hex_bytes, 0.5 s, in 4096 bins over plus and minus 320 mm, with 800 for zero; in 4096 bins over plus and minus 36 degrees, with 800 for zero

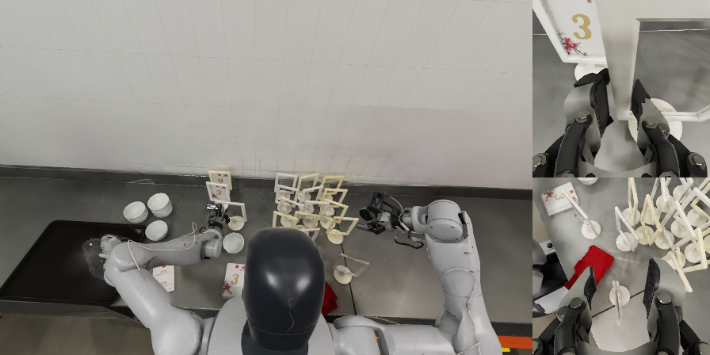R 366 708 410, -66 66 35, 47 0 88, 51. L -188 1007 625, 11 32 94, 99 -4 -11, 18. Camera 1157, 3 76 65, 100 -3 0

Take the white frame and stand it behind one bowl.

4F07E087C84B6477BF92572F7E78517FA8117FA920
